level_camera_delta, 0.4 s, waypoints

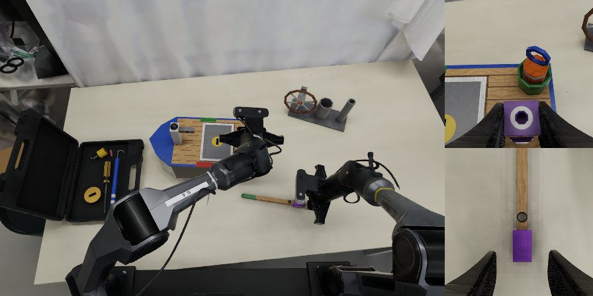R 236 796 226, -26 97 4, 16 0 99, 41. L 69 677 387, 3 73 69, 100 0 -4, 26. Camera 866, -1 90 45, 100 1 0

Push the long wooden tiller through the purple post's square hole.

R500500500500500500499 L500511500500500500474
